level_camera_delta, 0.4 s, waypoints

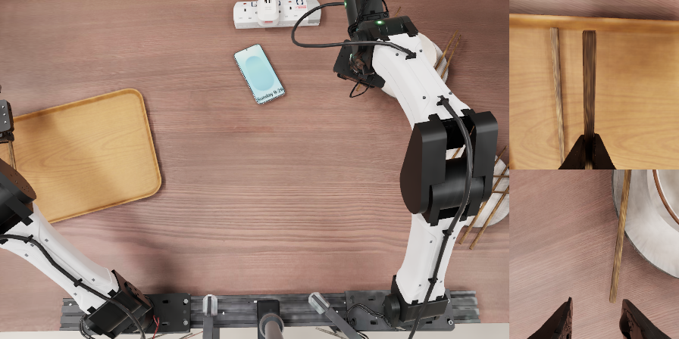R 209 807 466, 10 95 30, 92 3 -40, 27. L -520 826 332, 1 100 3, 96 -1 30, 5. Camera 889, -1 95 30, 100 1 0

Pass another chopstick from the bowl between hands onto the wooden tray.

R520520503499505496501 L498539493496501496495
